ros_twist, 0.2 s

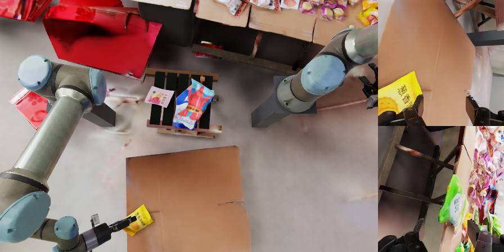R 90 -747 525, 88 16 -45, 44 8 89, 64. L -523 228 267, 32 -78 -54, 21 -50 84, 63. Camera -304 -23 1426, 18 -1 -98, 0 -100 1

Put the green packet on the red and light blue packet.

right_twist: {linear: {x: 0.000, y: 0.000, z: 0.000}, angular: {x: 0.00, y: 0.00, z: 0.00}}
right_gripper: {position: 0.064}
left_twist: {linear: {x: -0.147, y: 0.354, z: -0.141}, angular: {x: 0.06, y: 0.01, z: -0.72}}
left_gripper: {position: 0.064}
